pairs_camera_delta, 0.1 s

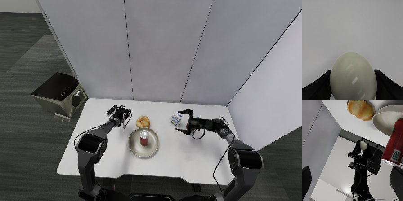R 171 126 877, -86 -4 51, -19 95 -24, 97. L -211 135 977, -25 29 92, 62 -69 38, 46. Camera 955, 3 -63 -78

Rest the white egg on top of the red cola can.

R: grip=+1 | L: position x=+39 y=+13 z=-60 rotation rx=-3.4 ry=+9.1 rz=+16.2 grip=-4
